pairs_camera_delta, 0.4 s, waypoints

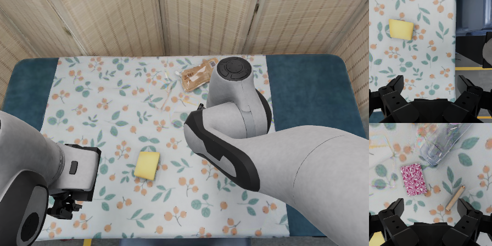R 103 16 789, 1 38 92, 90 40 -18, 85. L -236 143 558, -1 40 92, -5 91 -40, 85. Camera 863, -1 -38 -92

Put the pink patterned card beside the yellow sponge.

R: position x=-23 y=-4 z=+93 rotation rx=-0.3 ry=-4.1 rz=-10.4
